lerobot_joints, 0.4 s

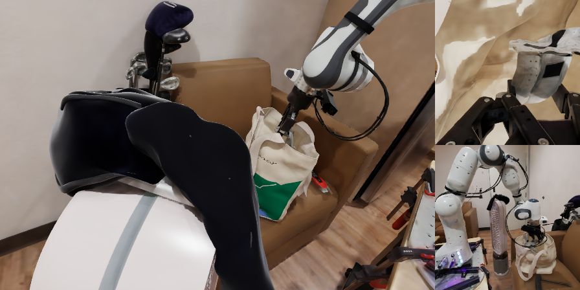R joints 1 28 2 -132 28 171 -52, 556 19 78, 19 12 -97, -47 88 1, 46. Camera 269 663 482, 53 -60 -59, -70 -71 9
{"j1.pos": 0.7, "j2.pos": 28.5, "j3.pos": 2.5, "j4.pos": -131.7, "j5.pos": 28.0, "j6.pos": 170.9, "j7.pos": -52.0, "grip.pos": 52}

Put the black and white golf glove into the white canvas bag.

{"j1.pos": 3.1, "j2.pos": 43.5, "j3.pos": 3.4, "j4.pos": -121.8, "j5.pos": 29.8, "j6.pos": 176.4, "j7.pos": -49.2, "grip.pos": 6}
